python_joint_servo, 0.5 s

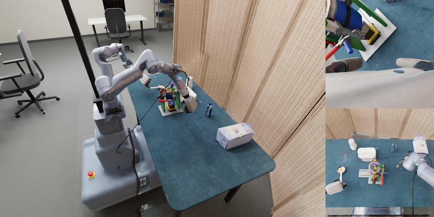R joints 97 -67 0 -66 108 52 -81, 486 -167 162, -5 71 -70, 64 -52 -56, 55, tips -11 100 120, -24 146 135, -28 82 82, -48 88 81, -64 89 70. L joints -32 -74 15 -54 124 87 26, 332 314 83, 52 10 -85, 19 -98 0, 40, tips -16 103 112, -2 136 136, 8 89 66, 27 85 67, 45 85 61. Camera 66 -923 873, 24 73 -65, 95 -32 -1
right.servo_j([1.695, -1.170, 0.006, -1.145, 1.882, 0.908, -1.406])
right.gripper.move(0.055)
right.move_thumb(-0.011, 0.100, 0.120)
right.move_index(-0.024, 0.146, 0.135)
right.move_middle(-0.028, 0.082, 0.082)
right.move_ring(-0.048, 0.088, 0.081)
right.move_little(-0.064, 0.089, 0.070)
left.servo_j([-0.555, -1.293, 0.270, -0.940, 2.165, 1.523, 0.449])
left.gripper.move(0.040)
left.move_thumb(-0.016, 0.103, 0.112)
left.move_index(-0.002, 0.136, 0.136)
left.move_middle(0.008, 0.089, 0.066)
left.move_ring(0.027, 0.085, 0.067)
left.move_little(0.045, 0.085, 0.061)

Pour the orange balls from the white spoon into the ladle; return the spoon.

right.gripper.move(0.062)
left.servo_j([-0.518, -1.354, 0.268, -0.793, 2.165, 1.586, 0.403])
left.gripper.move(0.048)
left.move_thumb(-0.016, 0.103, 0.111)
